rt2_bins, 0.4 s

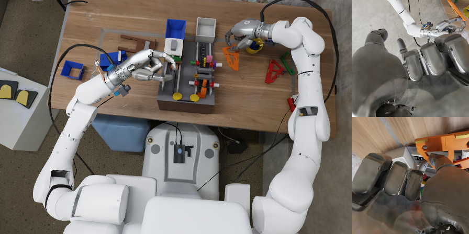R 621 -155 164, -12 11 -99, -89 -45 6, 6, tips -55 -153 231, -53 -165 231, -29 -143 139, -8 -144 134, 11 -149 126. L 378 76 399, -33 -93 -14, 94 -32 -11, 24, tips -63 150 220, -62 182 221, -33 153 124, -12 156 120, 8 161 112. Camera 107 43 1037, 20 2 -98, 8 -100 0

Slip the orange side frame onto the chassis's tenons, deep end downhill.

0 110 147 168 146 144 131 255 128 128 128 128 128 128 128 128 128 128 128 128 128 128 128 124 125 135 146 95 122 186 128 128 128 128 128 128 128 128 128 128 128 128 128 128 128
